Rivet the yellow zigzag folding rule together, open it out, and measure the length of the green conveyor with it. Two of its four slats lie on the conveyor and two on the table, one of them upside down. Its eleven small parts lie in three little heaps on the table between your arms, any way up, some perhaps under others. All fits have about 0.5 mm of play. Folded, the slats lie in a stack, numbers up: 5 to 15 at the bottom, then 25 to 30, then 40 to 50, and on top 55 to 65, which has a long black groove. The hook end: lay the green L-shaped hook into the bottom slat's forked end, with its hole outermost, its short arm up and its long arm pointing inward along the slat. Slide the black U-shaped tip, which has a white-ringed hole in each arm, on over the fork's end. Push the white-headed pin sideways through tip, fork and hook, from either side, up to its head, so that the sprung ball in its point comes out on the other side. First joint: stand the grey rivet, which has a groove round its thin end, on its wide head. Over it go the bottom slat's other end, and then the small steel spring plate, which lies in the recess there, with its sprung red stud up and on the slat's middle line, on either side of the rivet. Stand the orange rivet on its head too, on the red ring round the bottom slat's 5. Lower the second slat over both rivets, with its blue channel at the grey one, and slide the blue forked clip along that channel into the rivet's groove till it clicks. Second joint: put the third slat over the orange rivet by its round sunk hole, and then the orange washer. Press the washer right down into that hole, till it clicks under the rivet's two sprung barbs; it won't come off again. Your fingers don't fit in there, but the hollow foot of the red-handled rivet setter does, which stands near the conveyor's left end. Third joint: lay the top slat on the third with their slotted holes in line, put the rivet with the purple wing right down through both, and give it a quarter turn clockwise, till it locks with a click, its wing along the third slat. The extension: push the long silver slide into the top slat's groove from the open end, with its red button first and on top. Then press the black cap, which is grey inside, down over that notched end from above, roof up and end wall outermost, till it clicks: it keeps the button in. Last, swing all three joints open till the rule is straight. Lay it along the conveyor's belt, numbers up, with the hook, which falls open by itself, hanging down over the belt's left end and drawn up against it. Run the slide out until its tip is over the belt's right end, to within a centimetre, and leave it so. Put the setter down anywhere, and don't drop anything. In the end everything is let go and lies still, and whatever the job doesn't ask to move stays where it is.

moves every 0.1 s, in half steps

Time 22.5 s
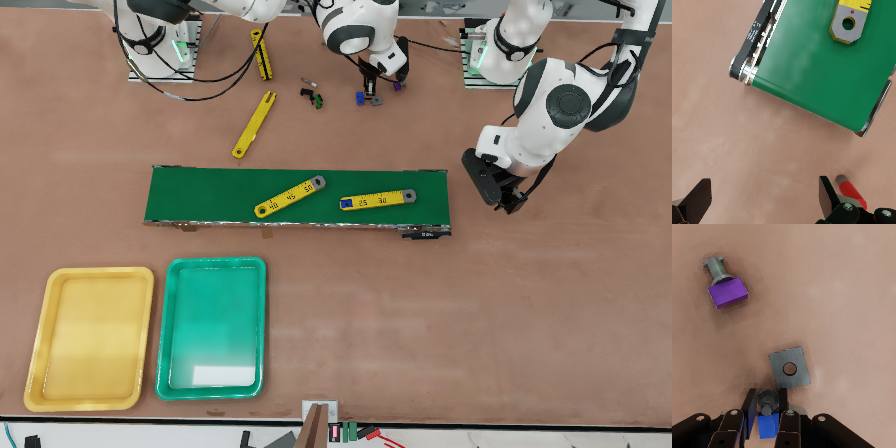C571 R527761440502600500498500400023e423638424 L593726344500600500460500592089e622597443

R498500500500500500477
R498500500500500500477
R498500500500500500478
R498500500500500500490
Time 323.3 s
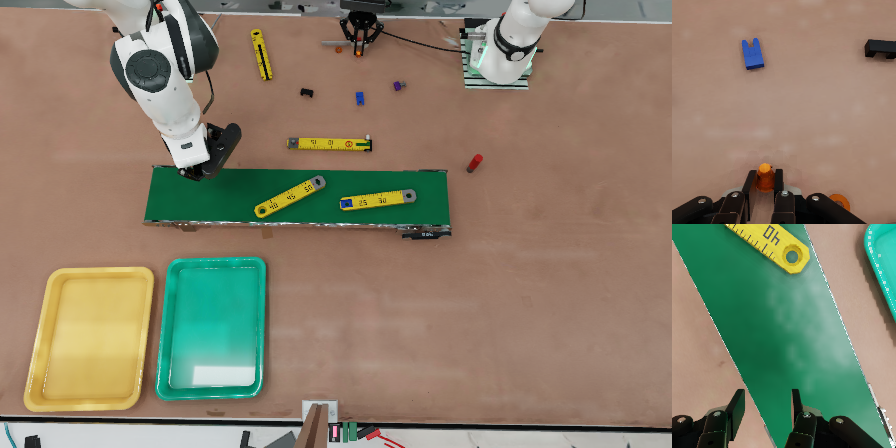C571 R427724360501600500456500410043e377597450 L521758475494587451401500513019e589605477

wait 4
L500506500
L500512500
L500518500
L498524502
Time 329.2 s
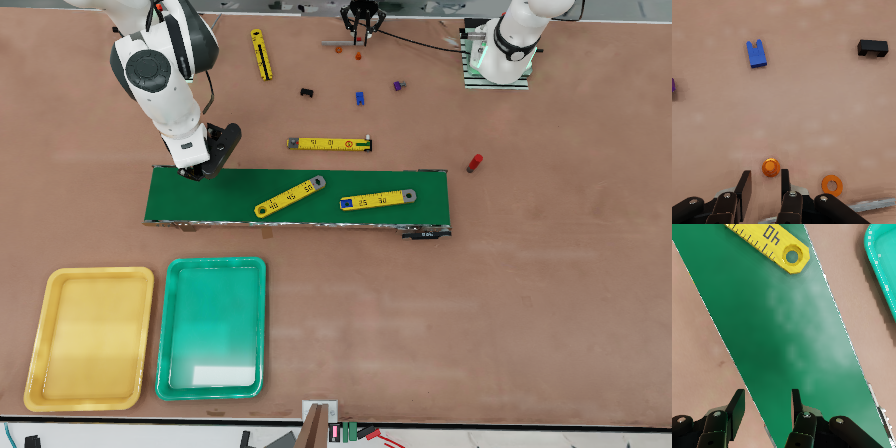C571 R427724360501600500456500410043e377597450 L522753479495587451401501514029e593603477

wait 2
L498498498508512494505
L498494496514524486505
L498490494520536482500
L496484488524542480500
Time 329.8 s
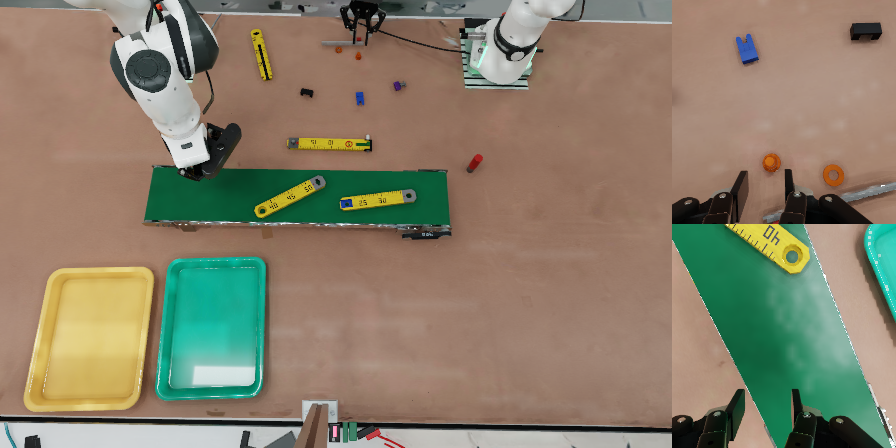C571 R427724360501600500456500410043e377597450 L522752480496590457403507524035e594602476

L496482484526544480500
L498480484526546482500
L498482488524548484500
L498482492524548486500
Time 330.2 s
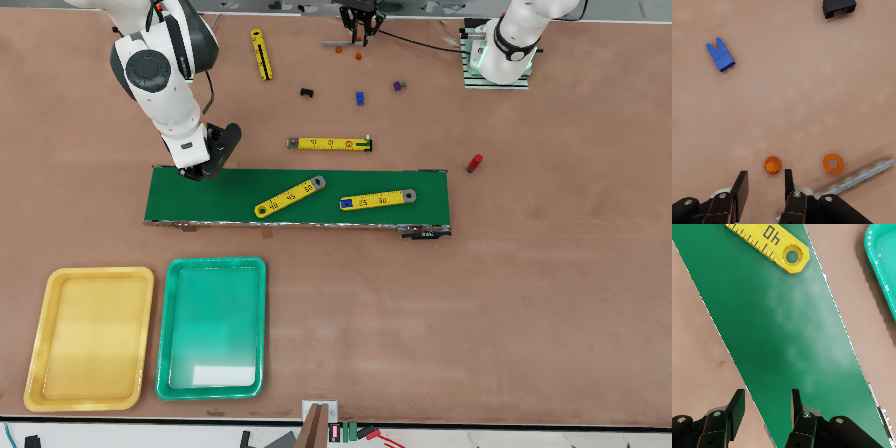C571 R427724360501600500456500410043e377597450 L522750478498595470412512546035e598600472

L500484496524548486500
L498484496524550488500
L498486494524550490500
L496488494524548492500
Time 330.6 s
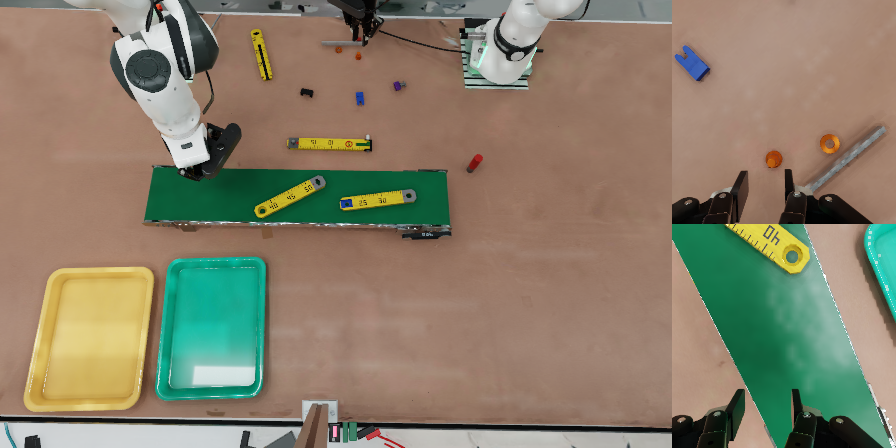C571 R427724360501600500456500410043e377597450 L522748477500599483426511567035e601598470

L496490494522548494500
L496492494522546496500
L496498494520544498500
L496504494520542500500
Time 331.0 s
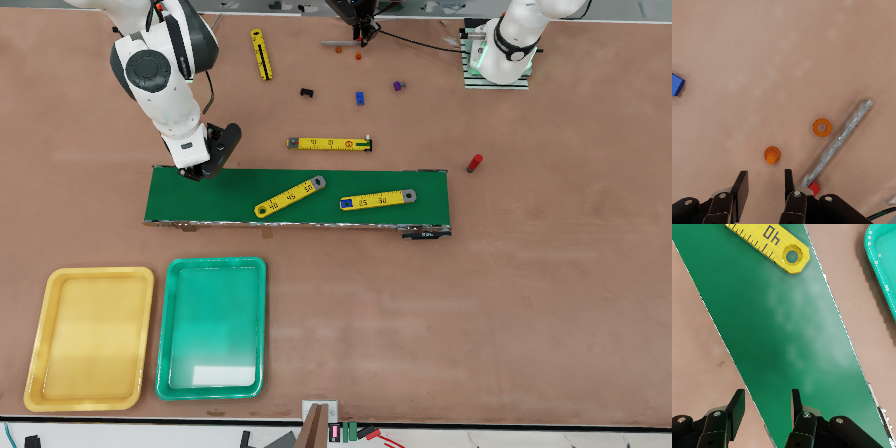C571 R427724360501600500456500410043e377597450 L521747477501600495443505582035e603598468

L496514496512530500500
L496518496508518502500
L494522500504510502500
L492526504504508502500
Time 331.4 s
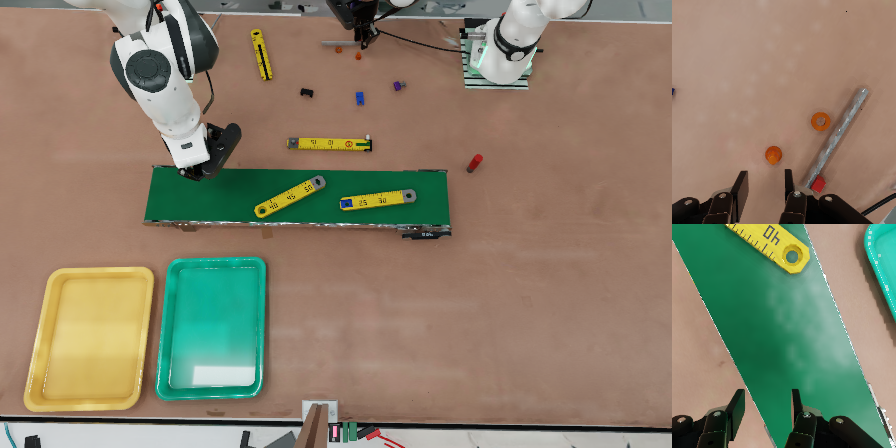C571 R427724360501600500456500410043e377597450 L522748476500600498450502587035e603598468

L490526502502506500500
L490530502502506500500
L488534502
L488532502
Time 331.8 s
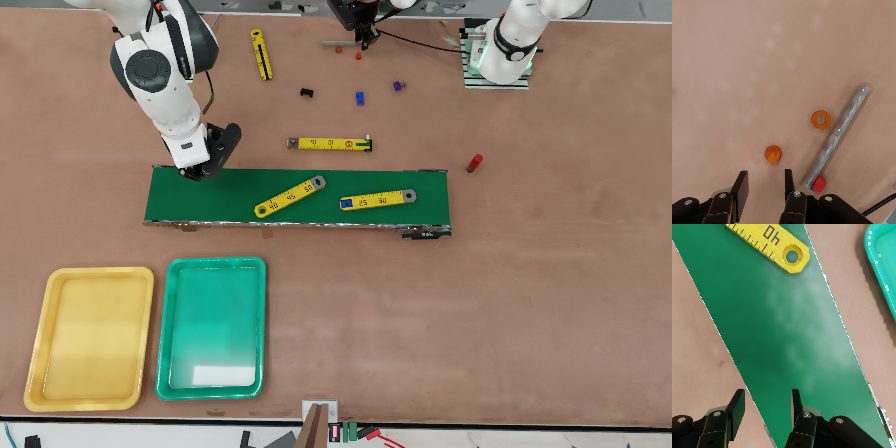C571 R427724360501600500456500410043e377597450 L523749476500600499450501587035e602598468

L486530500
L486526500
L486522500
L486520500
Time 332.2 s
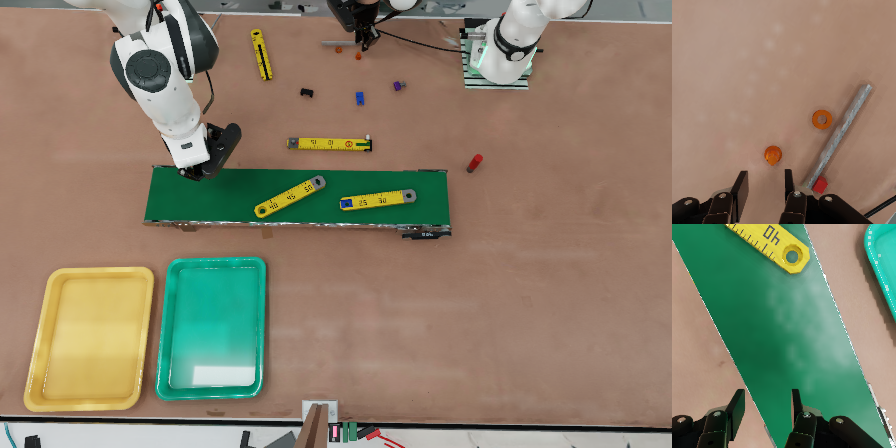C571 R427724360501600500456500410043e377597450 L523750476500600499451501587035e601598468

L486520500
L486518500
L488514500
L488508500
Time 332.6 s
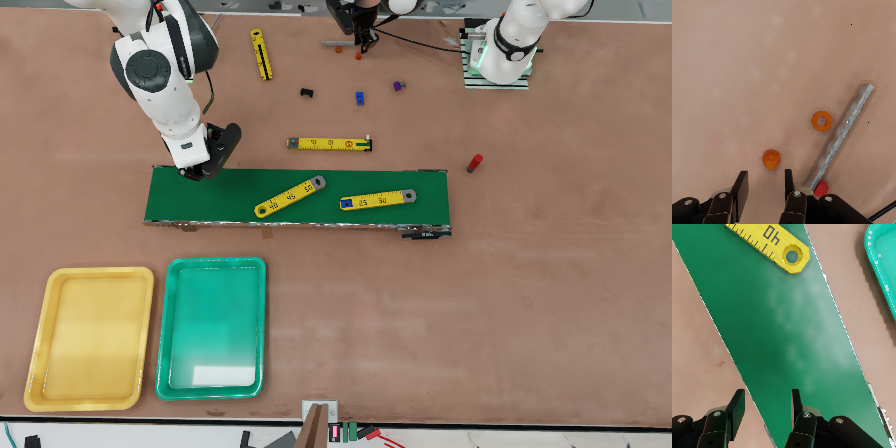C571 R427724360501600500456500410043e377597450 L522753476500600500452500588035e599599467

L488502500
L492498498
L498496498
L502496498
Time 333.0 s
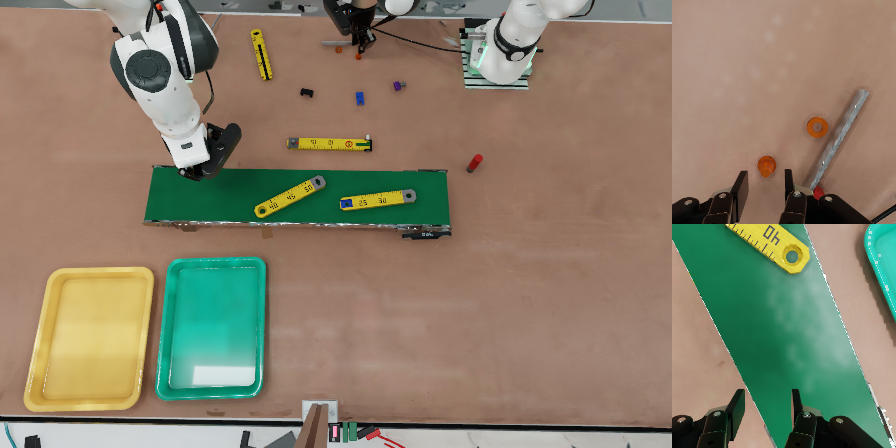C571 R427724360501600500456500410043e377597450 L520753476500600500453500588035e597600467

L504496498
L504496498
L504496498
L504496498
L504496498
L504496498
L504496498
L504496498
L504496498
L504496500
L502496500
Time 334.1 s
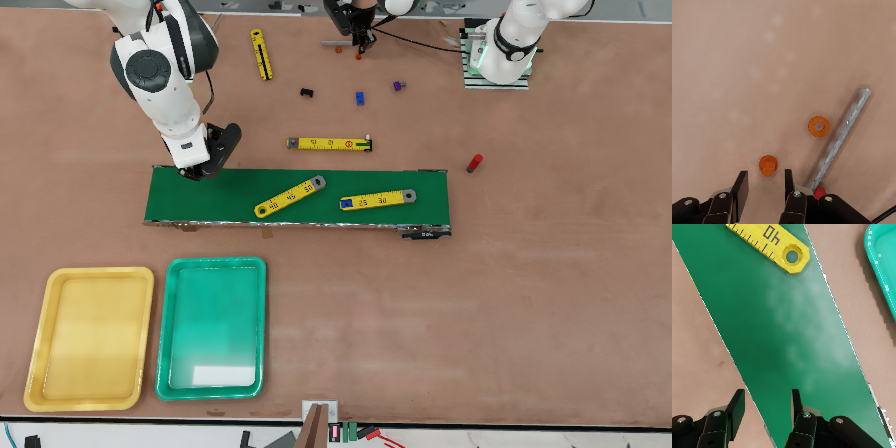C571 R427724360501600500456500410043e377597450 L521753476500600499453501588035e597600467

L502496500
L502496500
L502496500
L502496500
L502506500
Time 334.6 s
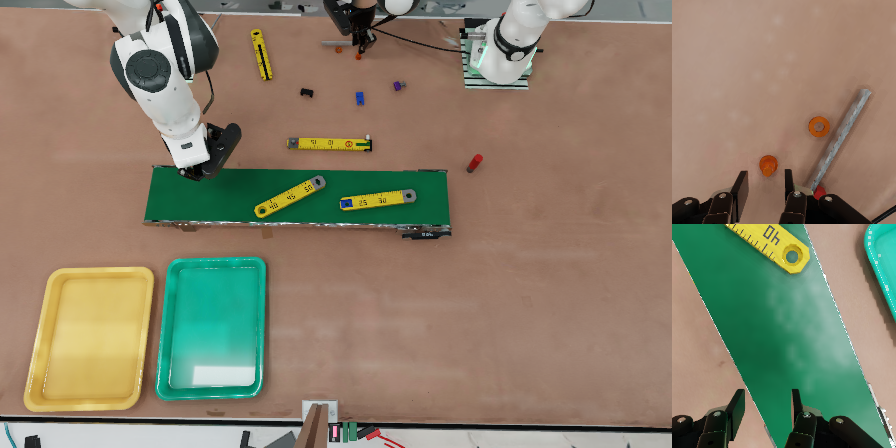C571 R427724360501600500456500410043e377597450 L521753476500600499452501588035e597600467

L502516500
L502526500500498500500
L502534500
L502534500
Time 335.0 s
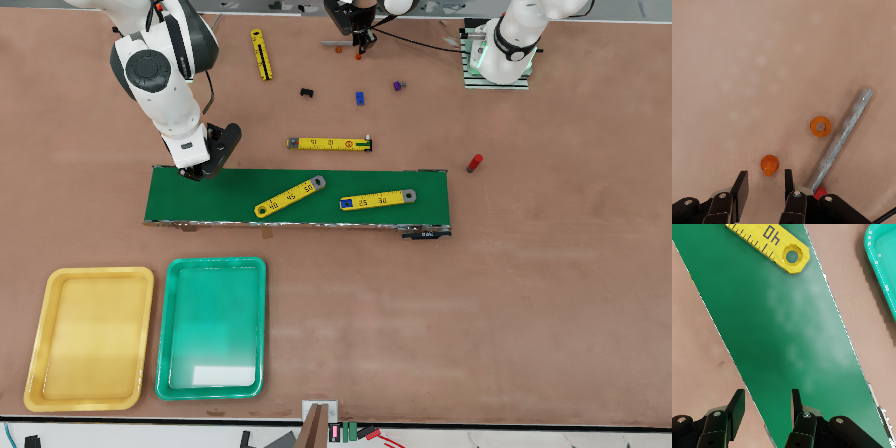C571 R427724360501600500456500410043e377597450 L521753476501600499452501588035e597600467

L500540500
L498542500
L496546502502498502500
L494546502
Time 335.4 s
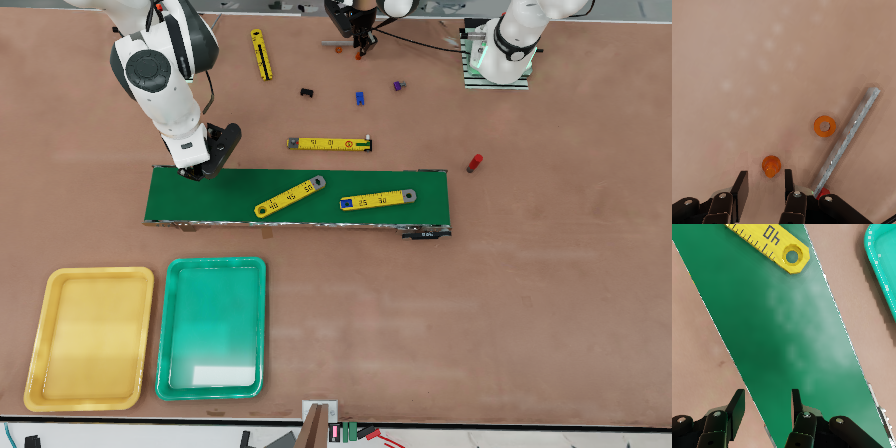C571 R427724360501600500456500410043e377597450 L522755476501600498451502587035e596600467

L494546502
L494542502
L494536502
L494532504
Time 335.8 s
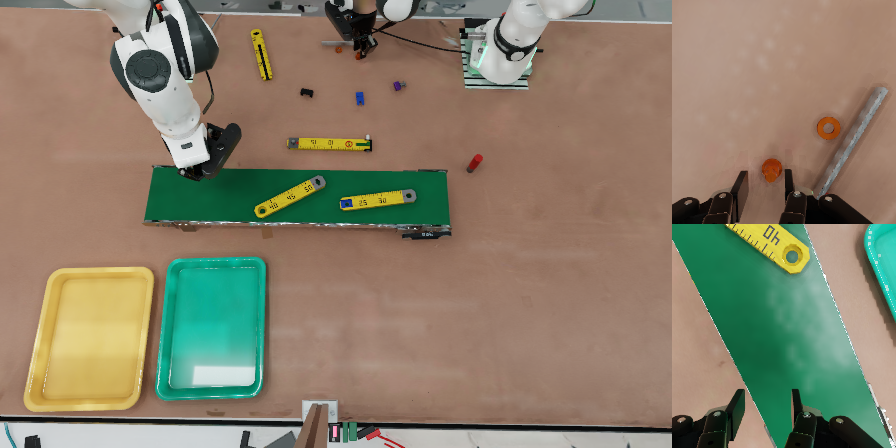C571 R427724360501600500456500410043e377597450 L522758475501600499451502587035e594601467

L492530504
L492528504
L492528504
L492526504
L494524504
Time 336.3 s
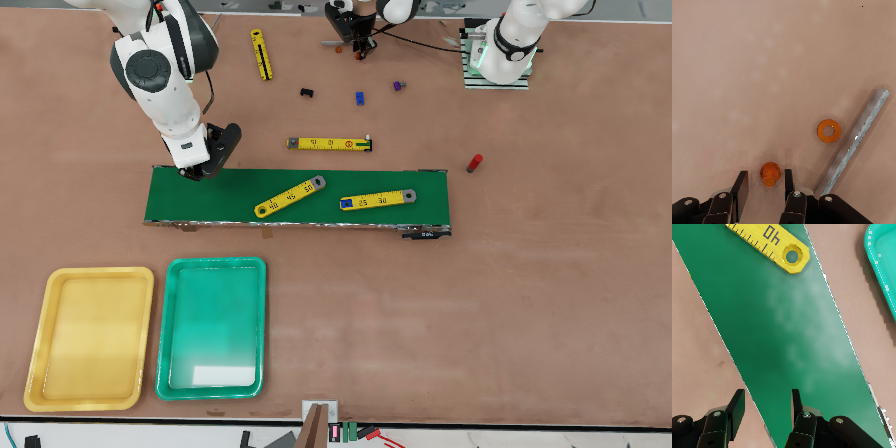C571 R427724360501600500456500410043e377597450 L521759475500600499451501587035e592602467

L496518504
L496510504
L494500502
L492494502
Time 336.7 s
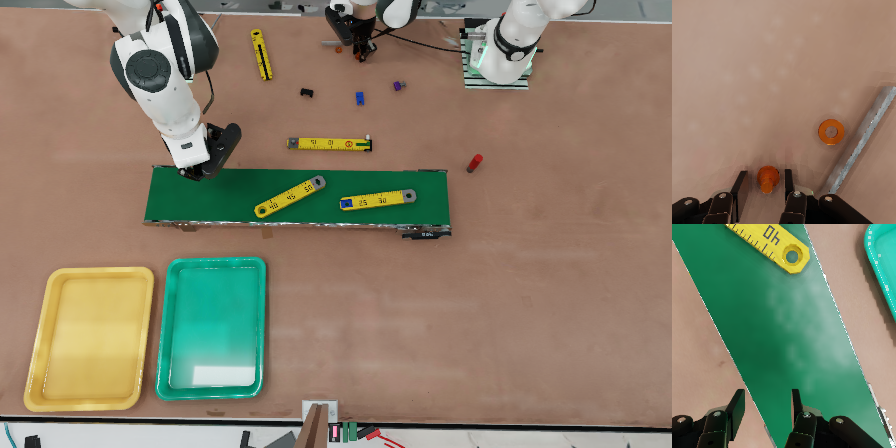C571 R427724360501600500456500410043e377597450 L521762476500600499451501587035e590603467

L494494500
L498494500
L502496498
L504498498
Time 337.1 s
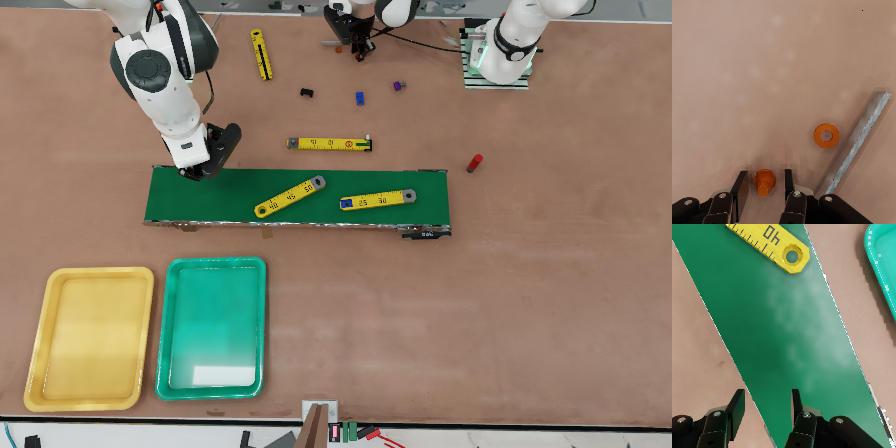C571 R427724360501600500456500410043e377597450 L521762476500600499451500587035e590603467

L504498498
L504498498
L504498500
L504498500
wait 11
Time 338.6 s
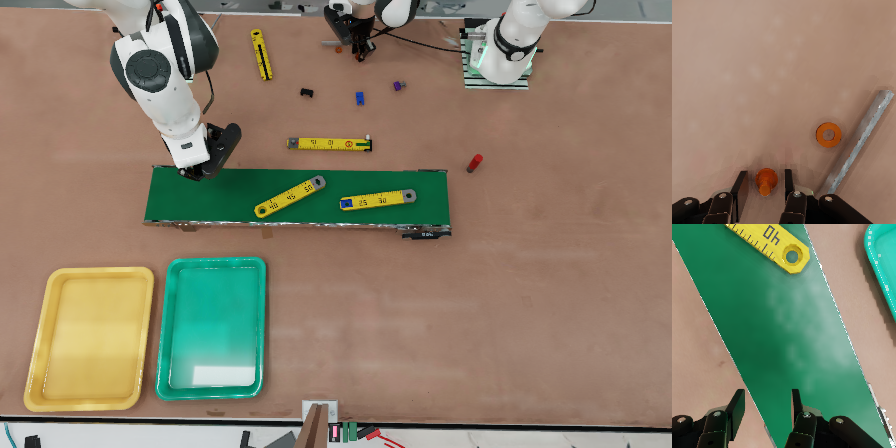C571 R427724360501600500456500410043e377597450 L521762476500600499451501587035e590603467

L500496500500500500466
L500496500500500500466
L500496500500500500467
L500498500500500500483
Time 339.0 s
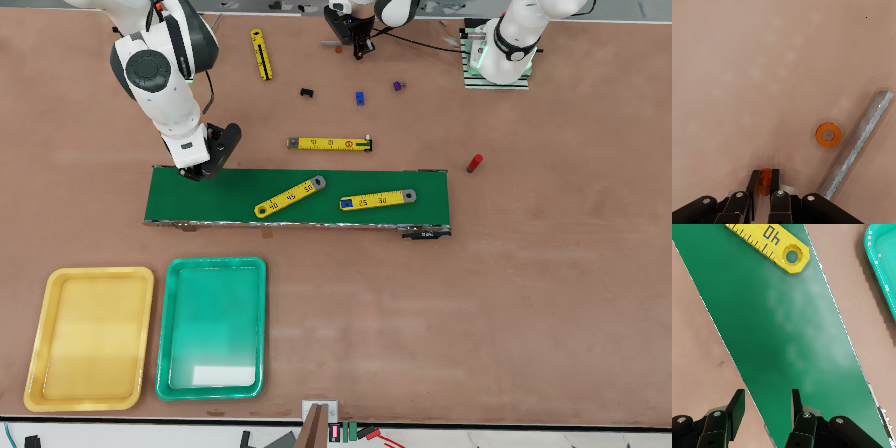C571 R427724360501600500456500410043e377597450 L521761476500600499451501587014e590603467

L502498500500500500487
L502500500500500500487
L502500500500500500486
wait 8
L502484500
L502466500
L497448472
L495436444
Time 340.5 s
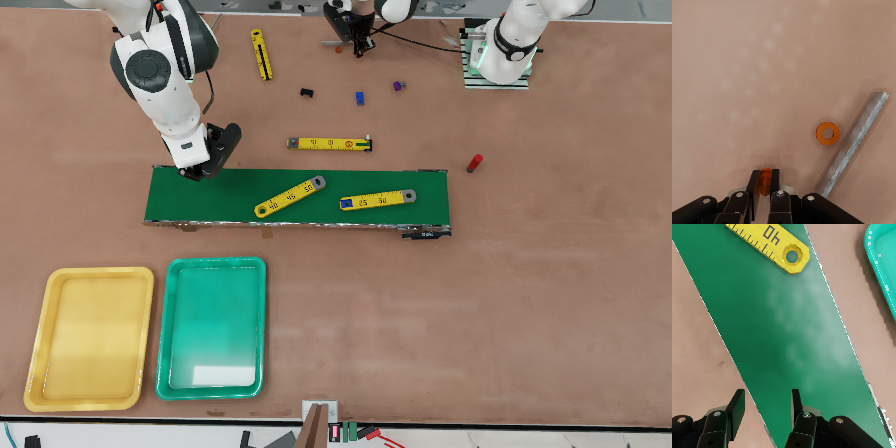C571 R427724360501600500456500410043e377597450 L521757475501600498451502587014e593602466

L493448418
L492464400
L494482396
L494496398
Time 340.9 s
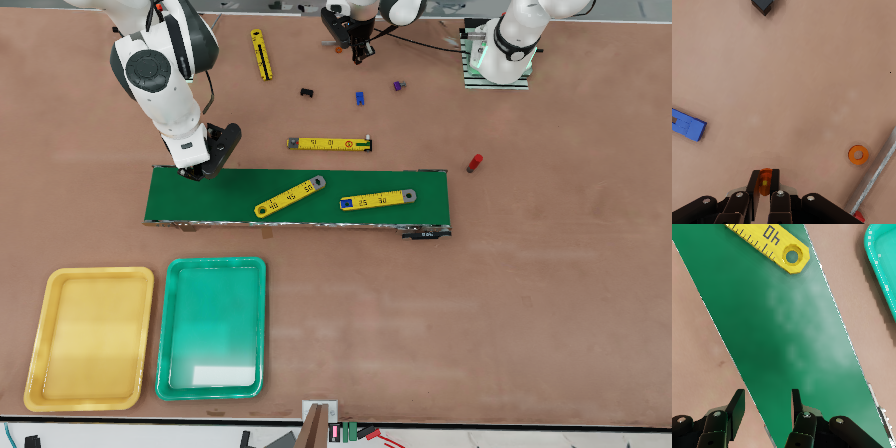C571 R427724360501600500456500410043e377597450 L519751461500600497451502587014e599599464

L492500402
L488498406
L482496404
L478496402
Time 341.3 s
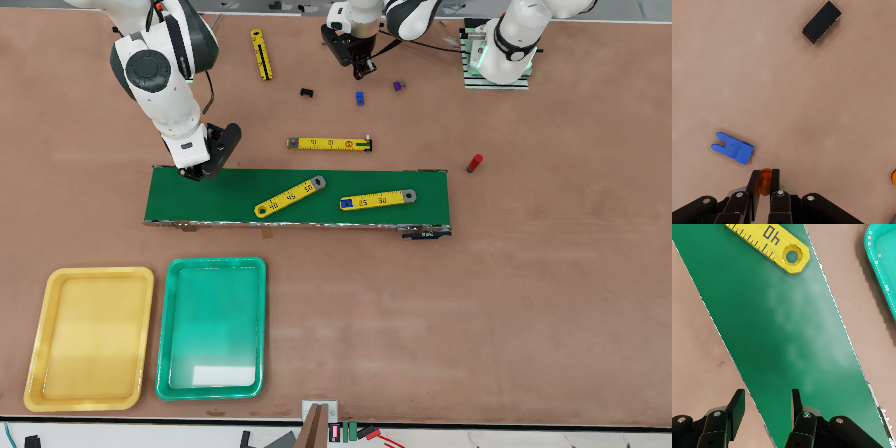C571 R427724360501600500456500410043e377597450 L519750446500600497451502587014e600599460

L476498402
L476500402
L476504400504504500490
L474508400506504500490
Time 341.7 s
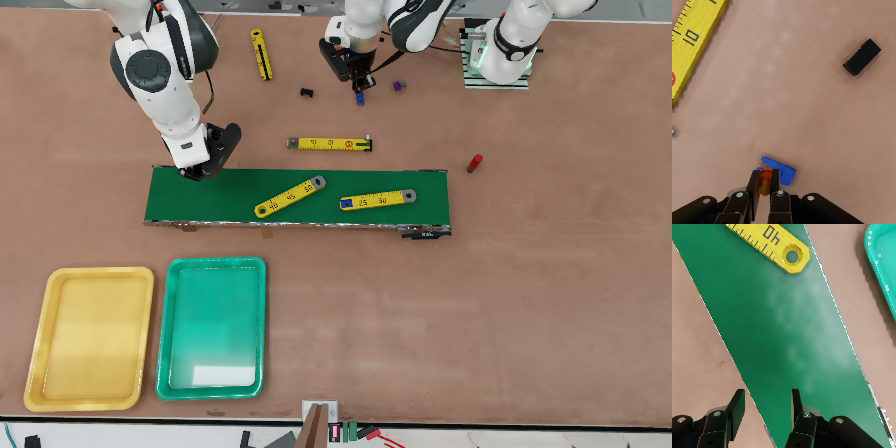C571 R427724360501600500456500410043e377597450 L518747432500600497451503587014e600599457

L474514400506504500490
L472518398
L470520399
L470522397
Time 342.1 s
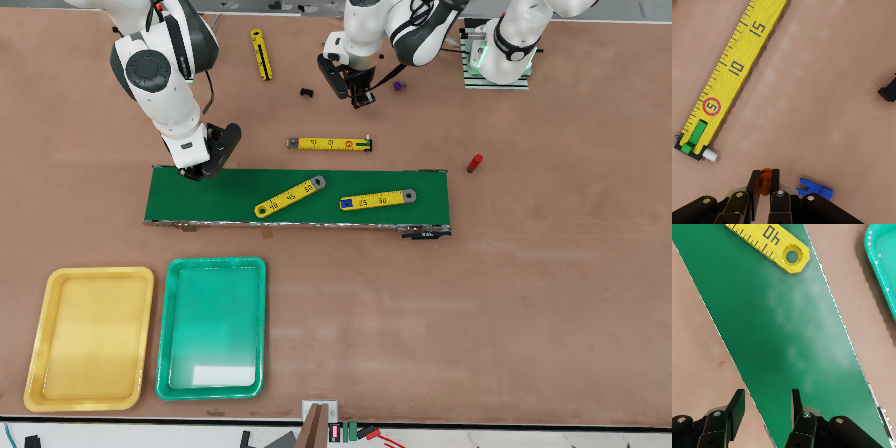C571 R427724360501600500456500410043e377597450 L517745418500600497452502588014e599600454

L468522395
L470524399
L473526424
L475534436
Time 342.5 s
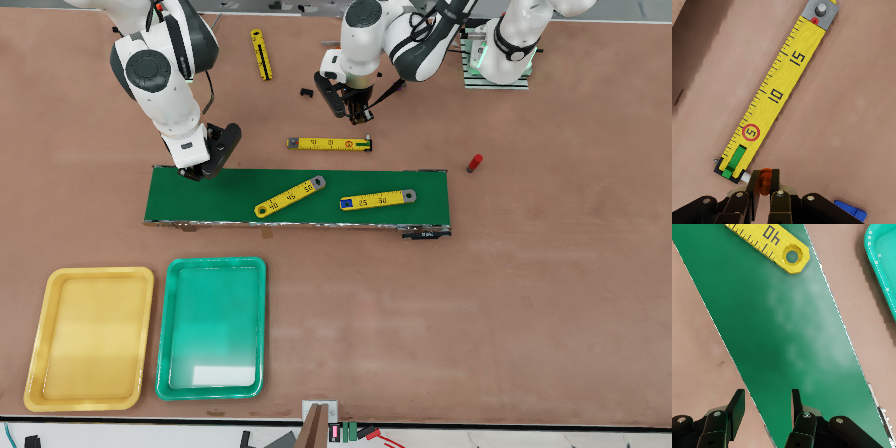C571 R427724360501600500456500410043e377597450 L516744405500600497452502587014e596602450

L475540446
L477544448
L479542454
L481546464
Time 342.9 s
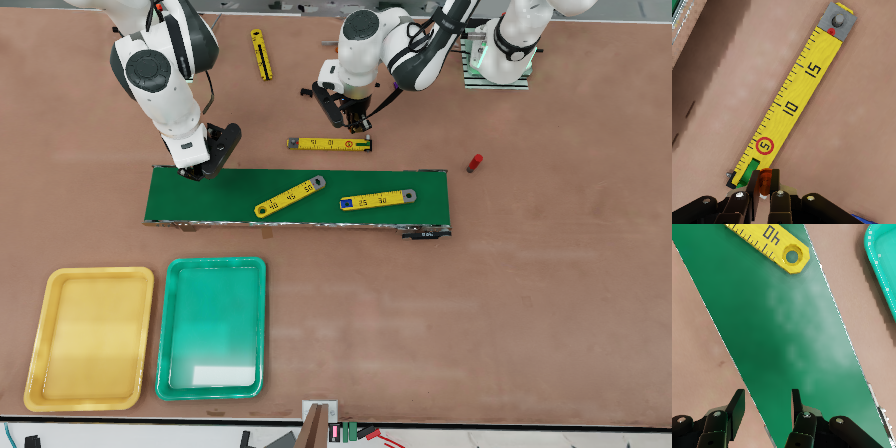C571 R427724360501600500456500410043e377597450 L515746400500600497452502587014e594604447

L482548474
L482548480
L482548482
L482546482
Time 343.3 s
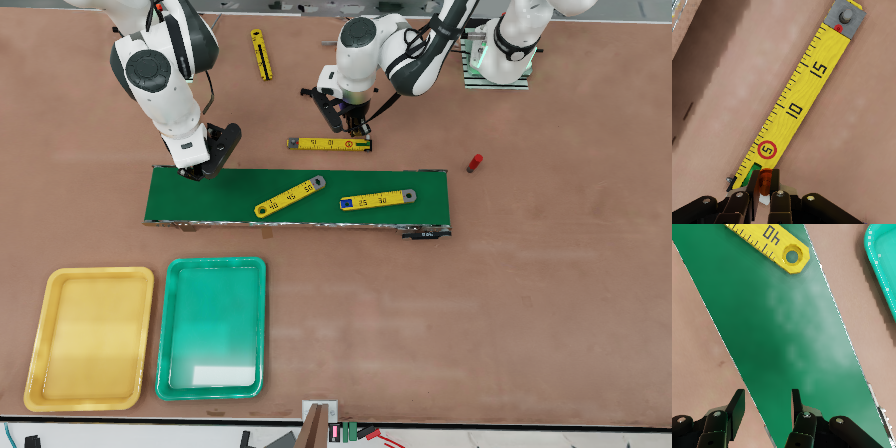C571 R427724360501600500456500410043e377597450 L515749400502600498452502588014e592605446

L482546482
L480546480
L480542480
L480538480
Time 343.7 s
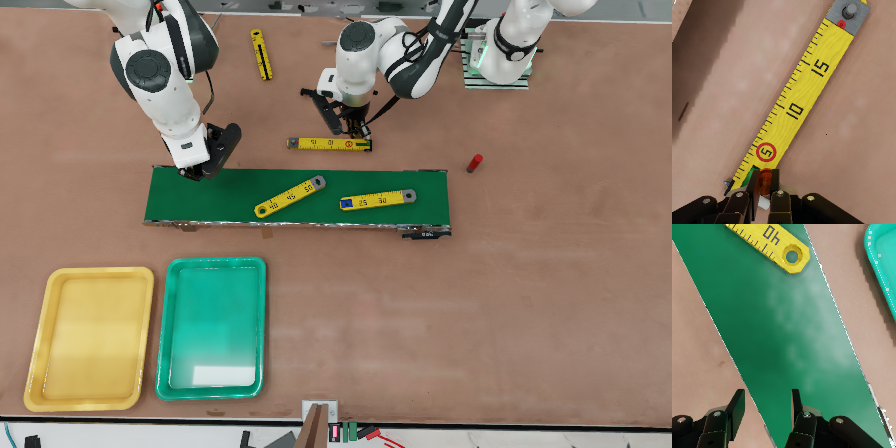C571 R427724360501600500456500410043e377597450 L515751400502600498452502588014e590607445

L480534480
L482530482
L486528484
L492524490
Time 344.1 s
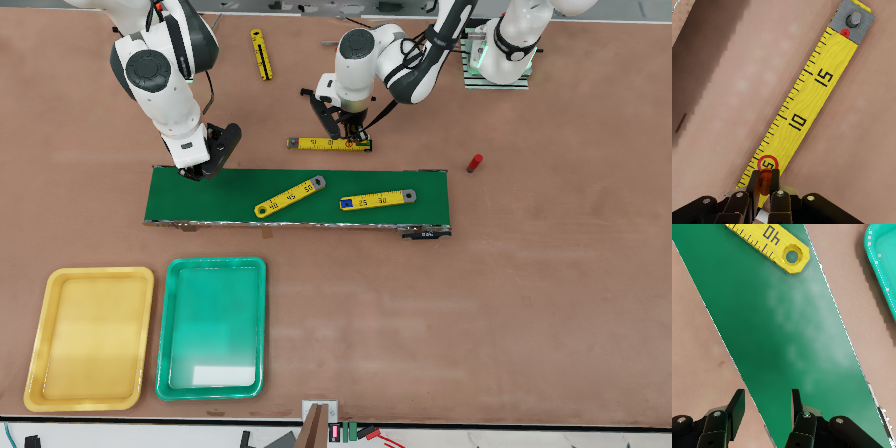C571 R427724360501600500456500410043e377597450 L513754398500600499452501588014e588608444

L494514496
L498504500
L498496504
L500492504
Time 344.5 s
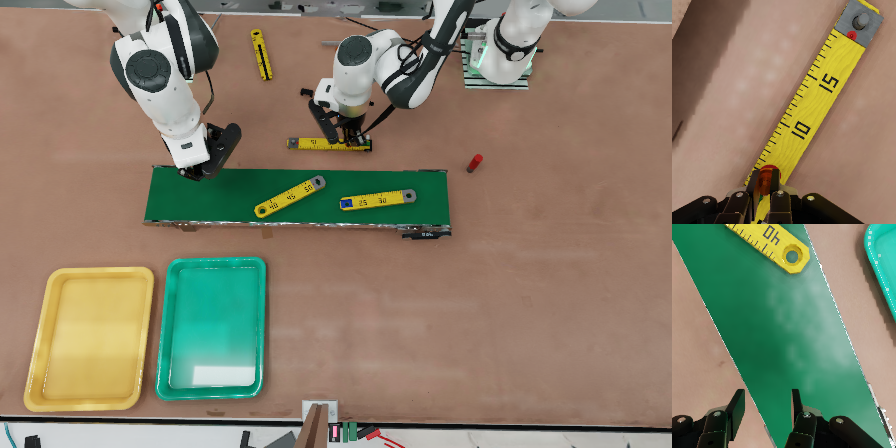C571 R427724360501600500456500410043e377597450 L512756397500600500452500588014e586610443

L502492506
L504494506
L504494506
L504494506
L506494504
L506494504
L506494504
L506494504
L506494504
